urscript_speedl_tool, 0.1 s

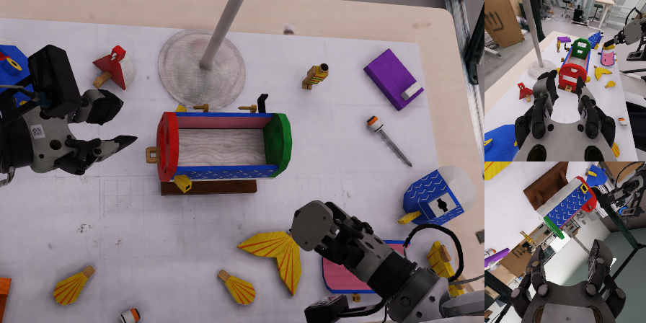R 288 687 149, -63 38 68, -70 -66 -27, 90. L 33 680 240, 92 21 34, 37 -12 -92, 33. Camera 852, 26 92 28, 96 -27 0

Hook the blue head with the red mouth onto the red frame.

speedl(in_tool([0.000, 0.000, 0.000, 0.00, 0.00, 0.00]), a=5) # right
rq_move(64) # right
speedl(in_tool([-0.029, -0.037, -0.015, 0.47, 0.30, -0.48]), a=5) # left
rq_move(183) # left
